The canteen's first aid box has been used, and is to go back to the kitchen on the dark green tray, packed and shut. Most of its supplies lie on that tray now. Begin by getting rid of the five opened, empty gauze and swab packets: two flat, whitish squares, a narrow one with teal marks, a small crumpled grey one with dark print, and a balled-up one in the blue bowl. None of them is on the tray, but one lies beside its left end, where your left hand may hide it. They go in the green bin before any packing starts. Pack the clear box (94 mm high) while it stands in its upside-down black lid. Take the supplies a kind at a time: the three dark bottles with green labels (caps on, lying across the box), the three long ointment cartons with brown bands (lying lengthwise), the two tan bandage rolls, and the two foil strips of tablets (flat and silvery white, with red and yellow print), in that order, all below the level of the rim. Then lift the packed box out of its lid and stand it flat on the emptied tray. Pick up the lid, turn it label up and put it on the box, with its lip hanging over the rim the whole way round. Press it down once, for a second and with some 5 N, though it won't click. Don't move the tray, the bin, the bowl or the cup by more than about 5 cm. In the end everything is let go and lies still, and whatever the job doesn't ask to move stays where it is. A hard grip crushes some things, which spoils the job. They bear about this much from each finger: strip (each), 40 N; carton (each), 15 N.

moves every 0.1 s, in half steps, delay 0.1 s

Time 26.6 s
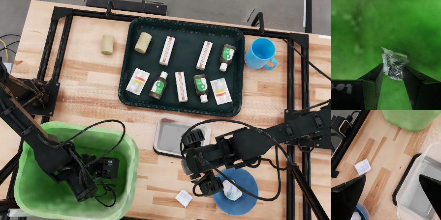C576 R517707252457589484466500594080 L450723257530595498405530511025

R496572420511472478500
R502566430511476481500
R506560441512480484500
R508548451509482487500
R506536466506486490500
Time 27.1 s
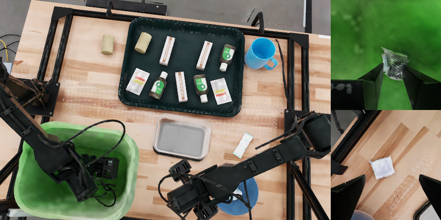C576 R517724234477596486446500584080 L450723257530595498405530511025

R503522481502492494500
R501508493
hold
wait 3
R500508500502496501500 L500502500500500500518
R502516504502494501500 L499500502500500500518
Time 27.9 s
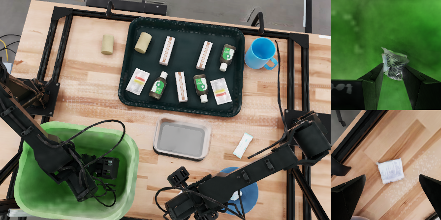C576 R518728231481597487442500582080 L450723257530595498405530511026

R502520504500494500500 L498500499498500499515
R502522504500494500500
R500522503
R502522501
R500522500
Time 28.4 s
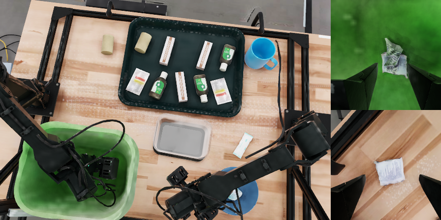C576 R518733232481597487438499579080 L450723257530595498405530511041

R502524501
R500516500501500498492
R500510500501500498492
R499506502500502500490
R499506502500502500494
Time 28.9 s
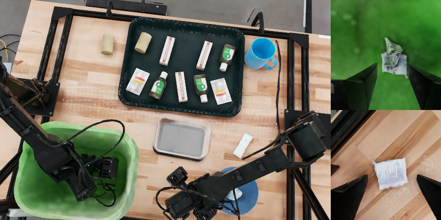C576 R518736232482597487438499579072 L450723257530595498405530511041

R502506501500500500460
R503504500500500500460
R500502500500500500460
R501502498498500499460
R501502498498500499460
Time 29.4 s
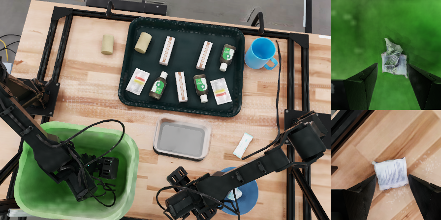C576 R518737232481597487439499579047 L450723257530595498405530511041

R502502501501500498460
R500476503 L499476502
R502450501500500503490 L500450503500500497500
R500418500497508513490 L500420503498502490500
R498400499494516522490 L498406509498502487500
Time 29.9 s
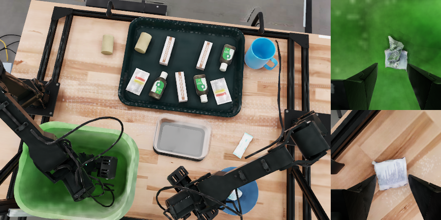C576 R518731232481597487439499579047 L449716257531595497406531511041

R499394502493522526490 L499396507496502483500
R502396501495522527490 L496398510499504483500
R500394500495522527490 L496398510497504482500
R497394500494522529490 L495396509496502483500
R499394502494522529490 L496398507497502482500
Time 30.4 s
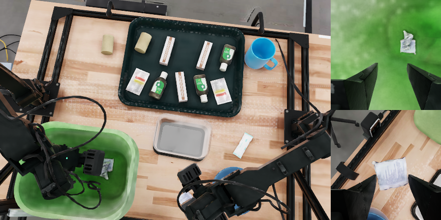C576 R518705231457589488455490589047 L449691259544589494411545512041

R499392502494522529490 L498394509497504482500
R499390502494522529490 L498396509497504482500
R499392502494522529490 L496396507496504483500
R499392502492524530490 L495396509496502483500
R499392502492522530490 L498396509497502482500
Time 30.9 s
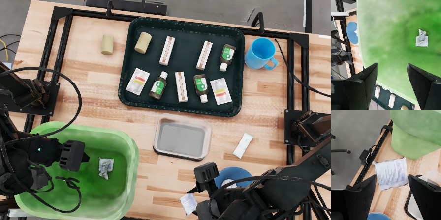C576 R517678232434575495476485596047 L448665260557581489420558513041

R500436503497514519490 L499438504499502489500
R502478501500504506490 L500480503
hold
hold
hold
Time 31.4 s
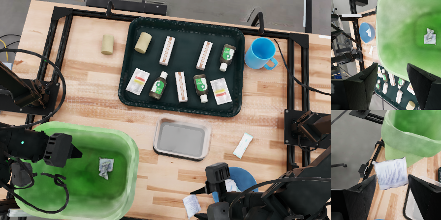C576 R517667232426567499485485598047 L448655261562577488424563513041

hold
R482496500497502503490
R435490505492510512490
R374482521487518521490
R324478541484524531490
R302478570484528537490
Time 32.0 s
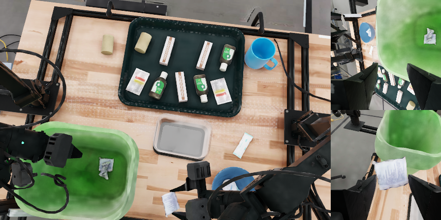C576 R499665234420560502495490599047 L448655261562577488424563514041

R307482595487530539490
R332486611491528537490
R371490600494522532490
R423496568496514520490
R471496528498506509490
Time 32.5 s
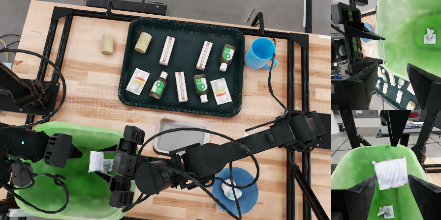C576 R458663258408535518520501598047 L448655261562577488424563514041

R495498503
hold
hold
hold
hold
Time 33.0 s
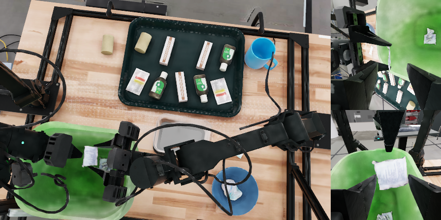C576 R456663260407533519521502598047 L448655261562577488424563514041

L513510498
L535532499
L543540500
L526522501
L506504500
hold
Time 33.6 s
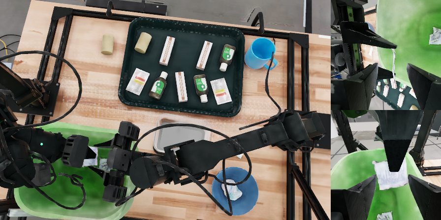C576 R456663260407533519521502598047 L454660261562577488424563514041

hold
hold
hold
L500500500500500500460
L500500500500500500460
L502500501500500500472
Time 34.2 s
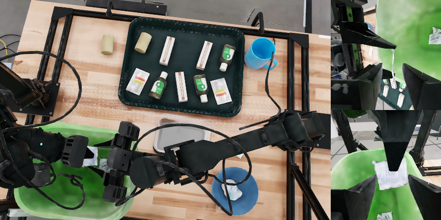C576 R456663260407533519521502598047 L454660261562577488424563514018

L500500500500500500492
L500500500500500500494
L500500500500500500494
L500500500500500500494
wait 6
R500500500500500500514
R502500501500500500514
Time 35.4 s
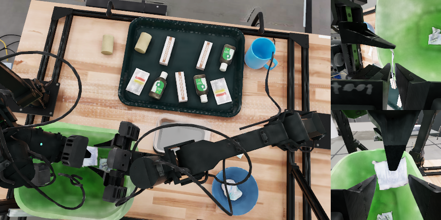C576 R456663260407533519521502598047 L454660261562578488424563514006

R500500500500500500512
hold
hold
hold
hold
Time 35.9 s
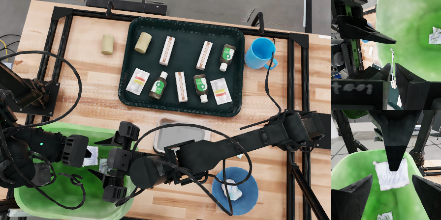C576 R456663260407533519521502598059 L454660261562578488424563514006

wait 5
R506500505503498497500
R526504522512492486500
R555504540522484474500
R586508553531474464500
R615518563535468456500
R642530562533462452500
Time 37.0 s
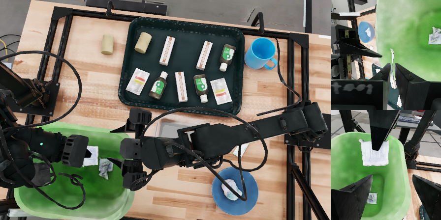C576 R469665268414548514506483598059 L454660261562578488424563514006

R663538556529460451500
R674542547522458453500
R671544534515460458500
R653540521509464465500
R620532514505472476500
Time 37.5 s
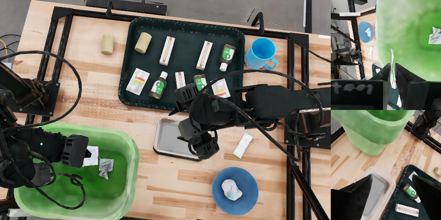C576 R510673280436577499463470588059 L454660261562578488424563514006

R574520506502482486500
R531508501501492493500
R506500500
hold
hold
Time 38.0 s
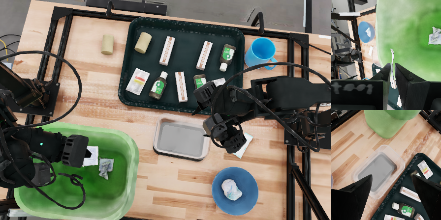C576 R523677282444583494451473583059 L454660261562578488424563514006

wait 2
R503504500
R514520502500496497500
R528544501499490492500
R544566501500486487500
R557580499499482486500
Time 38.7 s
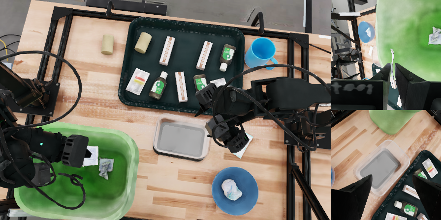C576 R527682282448585492447475581059 L454660261562578488424563514006

R571594498497480485500
R582602494496478483500
R592606492494476482500
R597604489493476483500
R598600487492478485500
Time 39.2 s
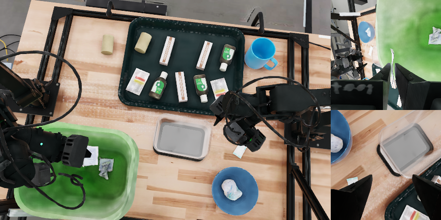C576 R547706281463591480430487570059 L454660261562578488424563514006

R595592485491480487500
R588578484491482489500
R576564486491486492500
R556546487491488495500
R533528492494492498500
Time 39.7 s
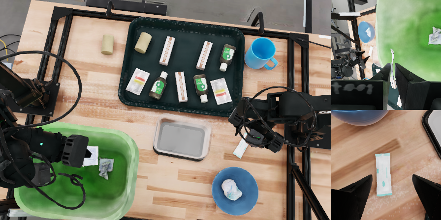C576 R569726277476592469419499559059 L454660261562578488424563514006

R514512496
hold
hold
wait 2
L501518493500500506495
L499570480507502522495
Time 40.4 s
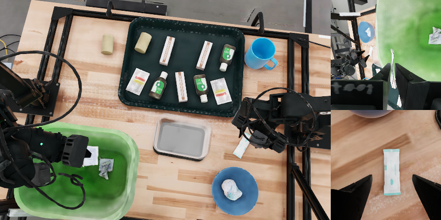C576 R572728276477591466418500557059 L454661261562578488423563514006

L491634468512504545495
L478682468515502563495
L460702479514498573495
L440698496514494576495
L431670509512490571495
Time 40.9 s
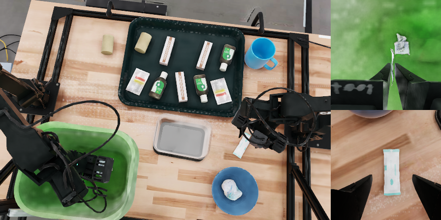C576 R572728276477591466418500557059 L448698256521598498404521518006

L436626516510488559495
L457574513505490536495
L482530506503494515495
L497506500
hold
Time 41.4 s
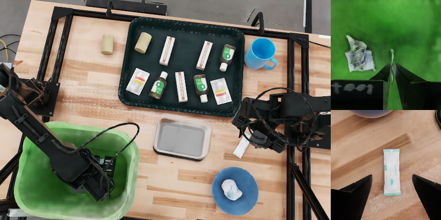C576 R572728276477591466418500557059 L438720259486599504402485510006

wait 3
R497506500 L498500499498500499518
R497516500500498500500 L498500499498500499518
R499522502 L500500500500500500514
R500522500500496500500
R500522500
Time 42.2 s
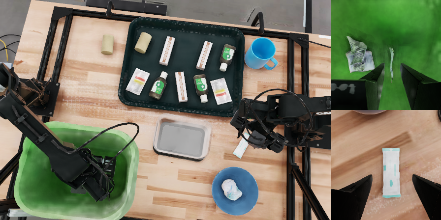C576 R572731277477591466417500556059 L438720259486599504402486510022

R501522498
R503522500
R502522501
R500516500500500500492
R501510498500500500492
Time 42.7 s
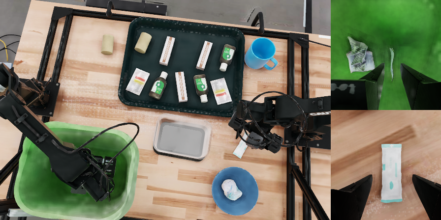C576 R572736277477591466417500556058 L438720259486599504402486510022

R501504498500500500490
R500504500501500498494
R500504500501500498460
R503502500500500500460
R506500500498500499465
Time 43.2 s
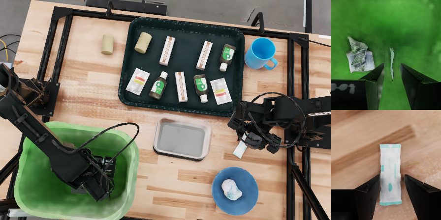C576 R571737277476591466417499556032 L438720259486599504402486510022

R506500500500498497472
R503500500501500498472
R501500498500500500472
R498482499 L500472500
R496464499500502500490 L499446502
